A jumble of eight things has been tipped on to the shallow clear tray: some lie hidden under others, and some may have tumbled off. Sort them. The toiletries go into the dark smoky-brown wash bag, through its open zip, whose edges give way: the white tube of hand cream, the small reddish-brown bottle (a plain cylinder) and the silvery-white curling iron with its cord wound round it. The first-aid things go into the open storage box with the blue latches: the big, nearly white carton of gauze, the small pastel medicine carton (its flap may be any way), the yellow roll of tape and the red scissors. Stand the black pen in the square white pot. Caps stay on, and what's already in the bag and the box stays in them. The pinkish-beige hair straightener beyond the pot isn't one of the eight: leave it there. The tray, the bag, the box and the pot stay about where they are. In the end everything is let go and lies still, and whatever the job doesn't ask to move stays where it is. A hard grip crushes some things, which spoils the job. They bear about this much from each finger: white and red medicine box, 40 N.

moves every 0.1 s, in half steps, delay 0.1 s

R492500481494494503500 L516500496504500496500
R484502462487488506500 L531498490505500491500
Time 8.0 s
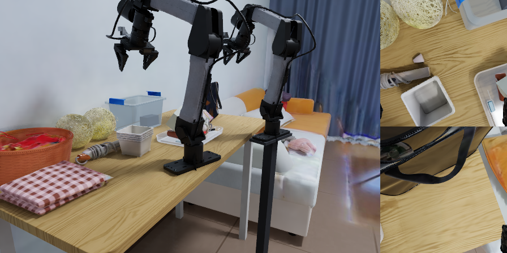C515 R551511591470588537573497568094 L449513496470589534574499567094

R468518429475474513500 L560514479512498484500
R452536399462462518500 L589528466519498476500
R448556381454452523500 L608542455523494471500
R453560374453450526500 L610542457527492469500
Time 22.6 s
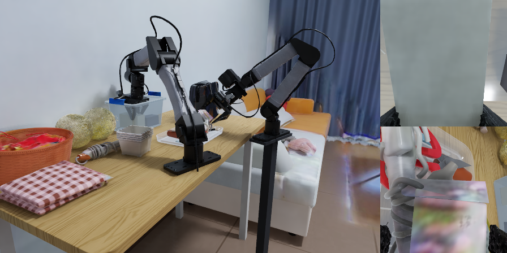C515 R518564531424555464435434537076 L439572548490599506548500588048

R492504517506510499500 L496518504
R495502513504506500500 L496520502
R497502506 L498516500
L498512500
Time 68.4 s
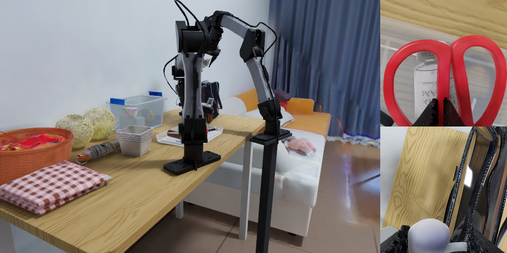C515 R520514618473590535593534487044 L507576513528596490476497403007

hold
hold
hold
R498496502
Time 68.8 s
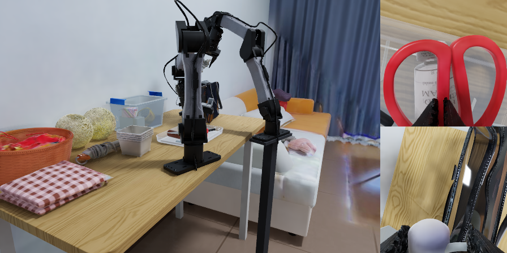C515 R520515618473590534593533486044 L507576513528596490476497403007

hold
R506488513512506497490 L496490496
R513480527521514494490 L497480492496500500494
R525466539537524486490 L495462491
R538450548548534480490 L495446491
R542432550557540473490 L495424493
R544422551561544471490 L497408490
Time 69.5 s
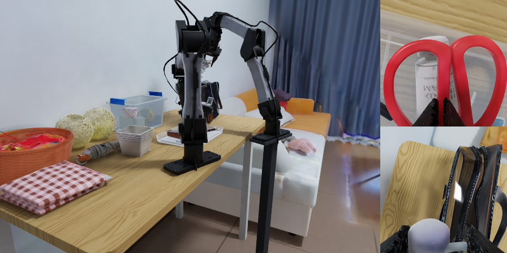C515 R524512623486585550595527481044 L506573515525596490476496403007

R543418556565544468490 L501412488
R539412562567542466490 L502422484497500494494
R527420563566536462490 L506442479
R517434562562532459490 L506454479499500494494
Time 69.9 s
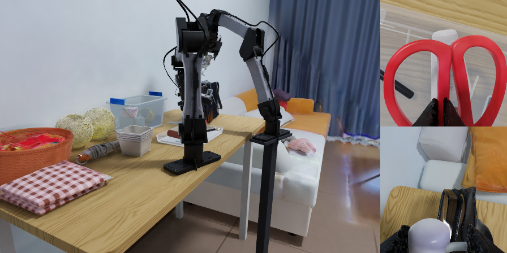C515 R529502629507569572594519473044 L505566517524597490476496403007

R507462558547524456490 L506458479
R498480553535518456490 L506460483
R497494543524514463490 L506460483
R493496531519512472490 L506460483
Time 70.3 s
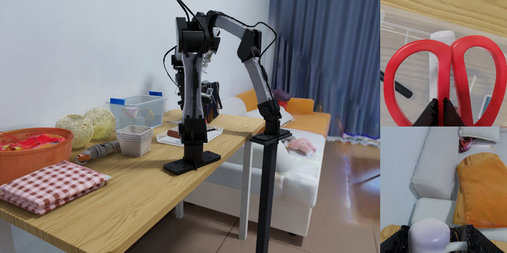C515 R529498634520556581594511469044 L505566516524596490475496403007

R494490521516508482490 L506464483
R496488515515508486490 L506476485
R495490513511506489490 L507490487495500494494
R497494510509506489490 L507498491495500494494
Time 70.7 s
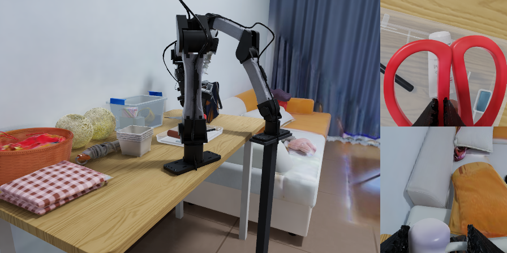C515 R529498637524552582594507468044 L505561515524597492475498403007

R495496511509506489490 L506500497
R495496511509506489490
R495496509509506491490 L500502504
R499496506505504493490 L500502504
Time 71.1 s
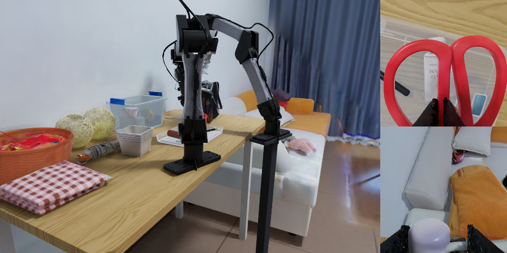C515 R529498637526550583594505467044 L506561514526596490475497403007

R502494504504504496490 L498502504
R504494502 L500504502
R506498499 L500504502
R506504497 L500504502
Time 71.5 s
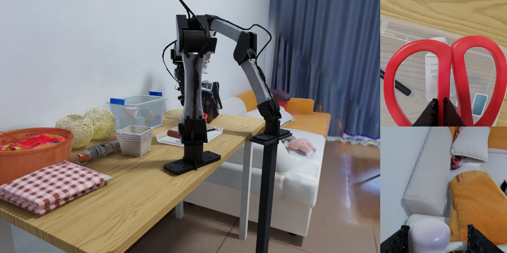C515 R528496638528546584594505466044 L506560514527596491475497403007

R504506498 L500504502
R502508498
R502508498
R502506498
R502506498
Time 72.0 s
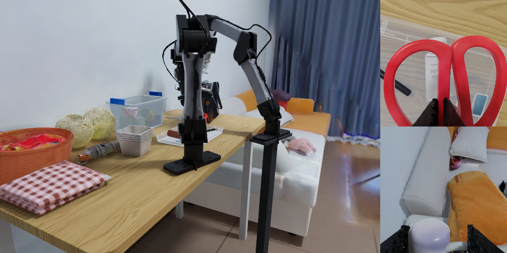C515 R529497638529546584594504465044 L506560514527596491475497403007

R500504500
hold
hold
hold
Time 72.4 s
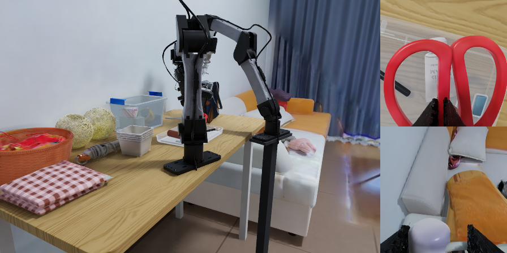C515 R529497638529547583594503465044 L506561514527596490475497403007

hold
hold
hold
hold
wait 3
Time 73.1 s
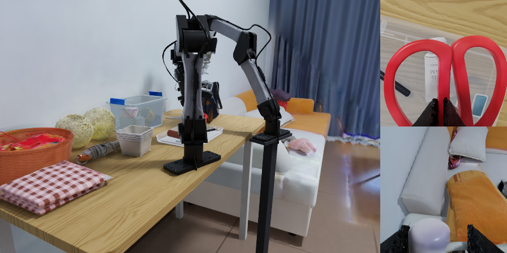C515 R529497638529547583594503465044 L506561514527596490475497403007

hold
R506502499505498506490 L494486499498498500494
R512504499507498509490 L489470495494498501494
R514526498507498509490 L471446513496482502494
R511520495514498515490 L454430523494466505494
R510520497516500516490 L427426549496440504494
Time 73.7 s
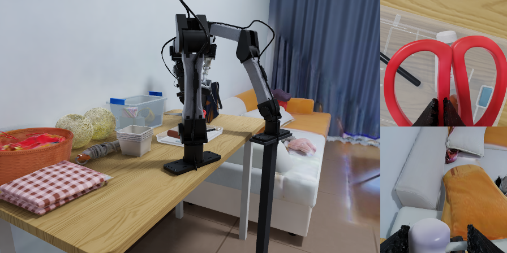C515 R529507638531549582594498466044 L503556518526596494479500402007

R506526499516500516490 L409430565496420502494
R500534502516500516490 L400442576496408498494
R502540502514500515490 L400452580497402494494
R500538500514500515490 L408462579501402488494
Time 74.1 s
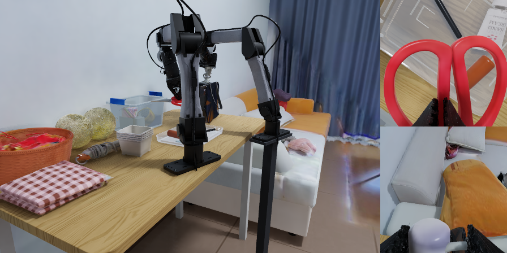C515 R530519637531549582594498466044 L487545533523597510516506401007

R500532500516500516490 L411466581504400483494
R500528498514500517490 L409470583505402477494
R500526498514500515490 L406472591509402475494
R500512498514500515490 L408480591509412473494
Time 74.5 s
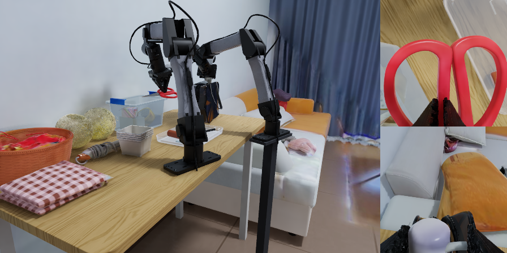C515 R530533637531549581594497466044 L470539548520595524560508420007

R500506498512500513490 L413488586509422473494
R502498498512500513490 L428496573507442477494
R502494496509500511490 L442502557506456479494
R505496493507500507490 L462504537504470485494
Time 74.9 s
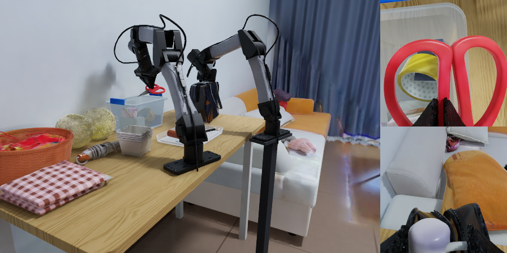C515 R529537638530548582594500465044 L455538562517591537584507447007

R507496491505500506490 L475504525503480490494
R507496491 L489502509501488492494
R509496489 L495498507501492494494
R509496489 L498500500501494494494
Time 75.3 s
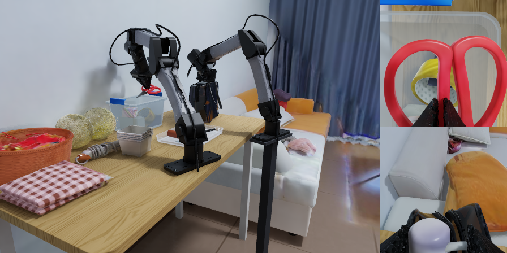C515 R529537638530547583594502465044 L450539567516590540589505454007

R509494489 L498500500501496494494
R507494489 L496500500502496496494
R505494493
R502492496
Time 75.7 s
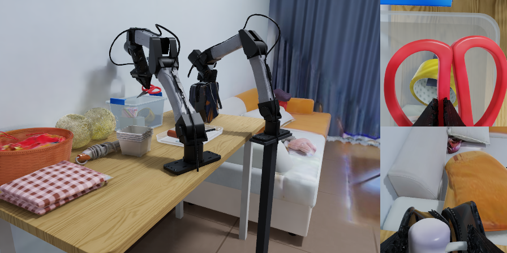C515 R530538637530547583594503465044 L450539566517590540589504455007

R500492498
R498490500
R498490500
R498490500
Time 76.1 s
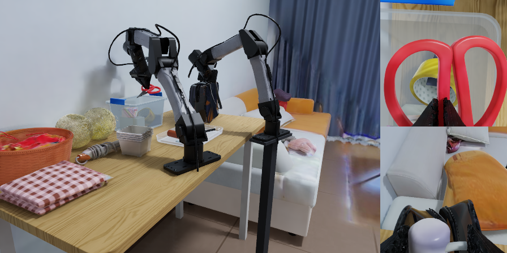C515 R531538637530547583594502465044 L450539566517590541590503456007

R498492500
R496494500
R496496500
hold
